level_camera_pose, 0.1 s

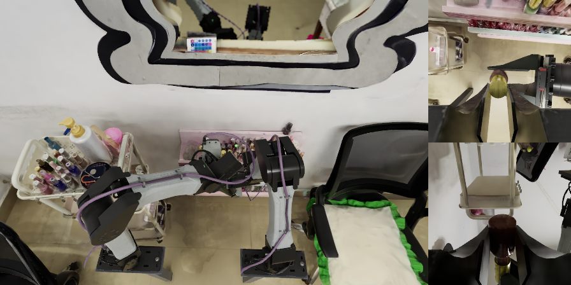R -21 851 377, -93 35 -3, 3 -1 -100, 29. L -16 784 372, -6 74 67, 100 3 6, 20. Camera 950, 0 83 55, 100 0 0
R495713344407535497503499400029 L496696343494574567600503506020

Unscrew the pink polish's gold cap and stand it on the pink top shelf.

R495713344407535497503499400000 L495696343488572569599502515000
